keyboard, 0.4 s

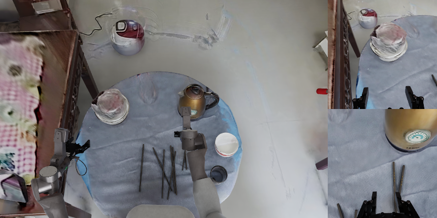R 94 1247 509, -8 88 48, 100 8 1, 35. L -374 1093 408, 17 59 79, 98 -3 -19, 70. Camera 1358, 0 89 46, 100 0 0

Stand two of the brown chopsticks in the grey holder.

R> d2 f34 s5 k8 e1 l1 x1
